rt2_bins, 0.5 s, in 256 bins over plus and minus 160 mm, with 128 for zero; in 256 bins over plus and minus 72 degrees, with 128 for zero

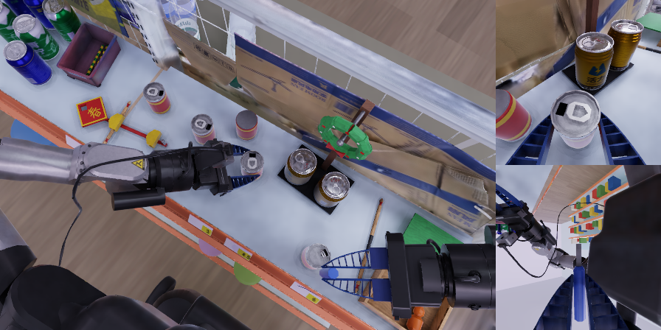R 269 -106 254, -48 81 -33, -86 -51 -1, 15. L 408 123 53, 62 -65 -44, -72 -70 0, 52. Camera 201 4 843, 25 15 -96, 52 -85 0

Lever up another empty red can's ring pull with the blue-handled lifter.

0 128 128 128 128 128 128 255 128 127 133 128 128 128 147
